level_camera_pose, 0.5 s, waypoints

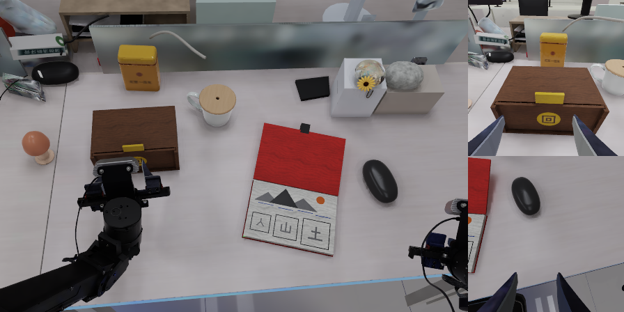R 430 695 233, 10 77 64, 99 0 -15, 39. L -171 731 385, -15 22 96, 99 -2 15, 69. Camera 865, 6 86 50, 100 -7 0
R608674308510577564599500485039 L457683346485522596599498515069

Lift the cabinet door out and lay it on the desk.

R608674308510577564599500485040 L460685346488517598599501513068
